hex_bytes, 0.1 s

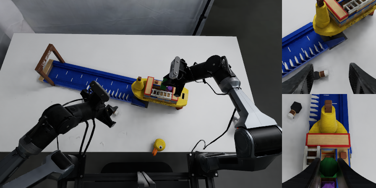R 122 652 332, -64 75 14, 22 0 98, 20. L -103 610 211, 45 77 46, 68 4 -73, 46. Camera 851, 2 92 38, 100 -2 0

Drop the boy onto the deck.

7F480080E800800800FFF8008008008008008008AB
